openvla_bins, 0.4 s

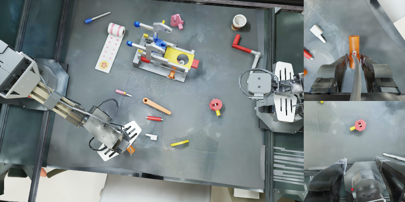R 310 -6 687, -26 16 95, 9 -98 19, 49. L -96 152 844, -1 19 98, -76 64 -13, 22. Camera 919, 1 -19 -98

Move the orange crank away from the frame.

128 128 128 127 128 129 211 127 130 136 126 128 130 0
